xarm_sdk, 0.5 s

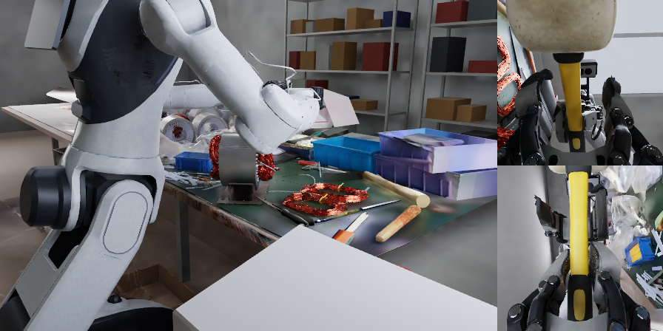R 464 -37 275, 49 87 -1, -1 -1 -100, 22. L 518 -31 283, 37 -93 1, 0 1 100, 55. Camera -448 -1048 396, 60 76 -24, 79 -62 0
right.set_servo_cartesian([463.9, -37.3, 275.0, -90.6, 0.2, -29.6])
right.set_gripper_position(156)
left.set_servo_cartesian([517.6, -31.3, 282.7, 89.7, 0.2, 21.6])
left.set_gripper_position(387)

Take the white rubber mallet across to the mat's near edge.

right.set_servo_cartesian([470.2, -56.1, 277.4, -90.2, 0.0, -29.5])
right.set_gripper_position(0)
left.set_servo_cartesian([510.1, -10.9, 280.0, 90.3, 0.0, 21.7])
left.set_gripper_position(394)
